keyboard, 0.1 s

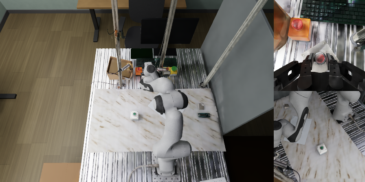R 97 1442 923, -4 91 42, 100 0 10, 28. Camera 1575, 0 89 46, 100 0 0

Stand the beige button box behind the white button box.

> a6 s13 q3 x28
